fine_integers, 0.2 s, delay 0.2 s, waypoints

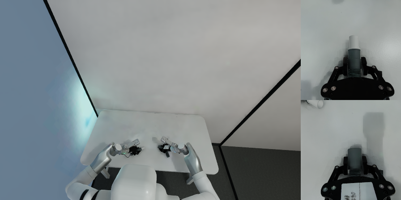R 454 -131 21, 29 64 -71, 91 -41 0, 27. L 414 78 21, 36 -61 -71, -86 -51 0, 27. Camera -50 -40 1170, 69 4 -72, 8 -100 3
45416,-13146,2057,-21633,-13935,-8880,2720,41376,7788,2097,22608,-12825,9366,2706

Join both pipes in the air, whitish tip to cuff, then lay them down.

45189,-12662,3252,-21719,-13754,-8950,0,41393,7307,3292,22597,-12836,9323,0
